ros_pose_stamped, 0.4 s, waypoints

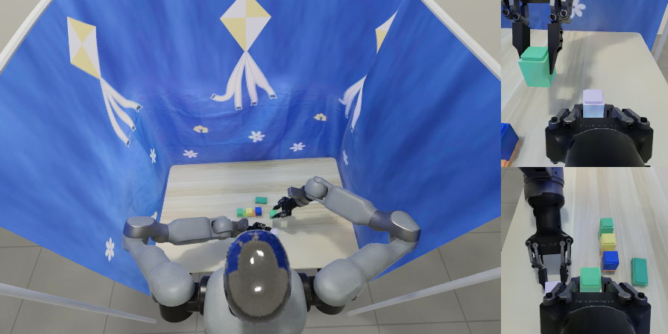R 407 -116 107, -1 56 -83, 100 2 0, 31. L 335 -120 29, 8 -84 -54, -100 -9 0, 31. Camera -115 21 1384, 53 -2 -85, -3 -100 1
right_pose: {position: {x: 0.4068, y: -0.1161, z: 0.1075}, orientation: {x: -0.670, y: -0.682, z: -0.204, w: 0.211}}
right_gripper: {position: 0.0311}
left_pose: {position: {x: 0.3350, y: -0.1205, z: 0.0295}, orientation: {x: 0.650, y: -0.591, z: 0.353, w: 0.322}}
left_gripper: {position: 0.0313}

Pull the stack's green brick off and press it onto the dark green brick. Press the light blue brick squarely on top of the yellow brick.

right_pose: {position: {x: 0.5124, y: -0.0984, z: 0.0823}, orientation: {x: -0.707, y: -0.643, z: -0.216, w: 0.197}}
right_gripper: {position: 0.0000}
left_pose: {position: {x: 0.3919, y: -0.0351, z: 0.0832}, orientation: {x: 0.641, y: -0.600, z: 0.350, w: 0.326}}
left_gripper: {position: 0.0000}
